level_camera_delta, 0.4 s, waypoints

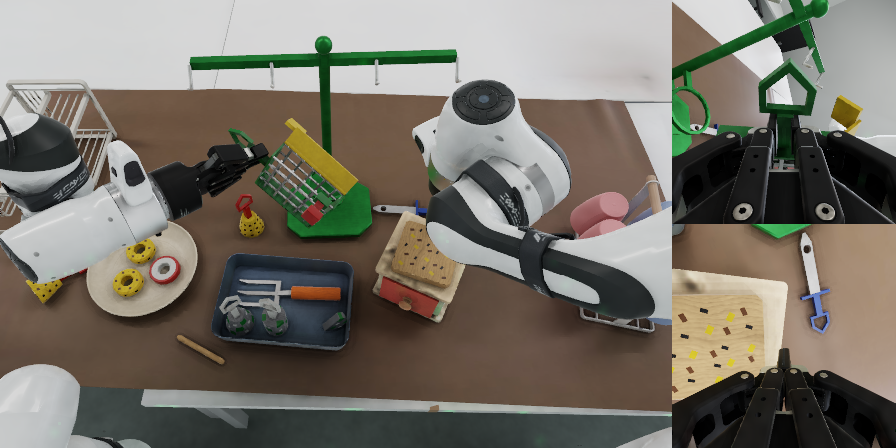R 194 690 451, 8 98 20, 34 -21 92, 0. L -124 532 455, 77 15 62, 34 -92 -20, 13. Camera 856, 0 85 52, 100 0 0

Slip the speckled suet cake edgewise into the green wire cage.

R499522500500499501500 L499501501500500502487
